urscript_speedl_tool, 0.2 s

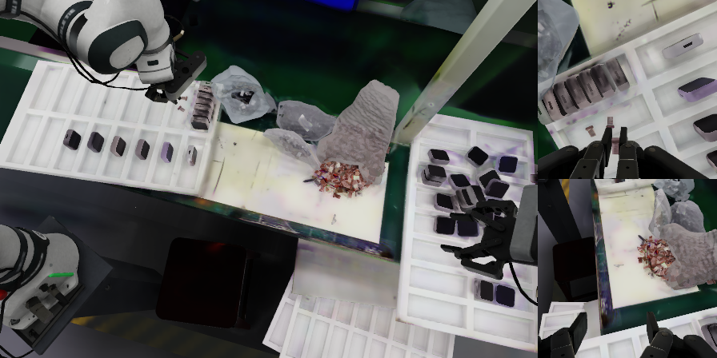R 356 649 120, -58 77 27, 43 0 90, 66. L -245 740 489, -3 100 0, -55 -2 -84, 13. Camera 853, 0 94 34, 100 0 0

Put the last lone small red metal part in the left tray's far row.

speedl(in_tool([0.000, 0.000, 0.000, 0.00, 0.00, 0.00]), a=5) # right
rq_move(65) # right
speedl(in_tool([0.002, 0.002, 0.116, -0.01, 0.01, 0.01]), a=5) # left
rq_move(254) # left
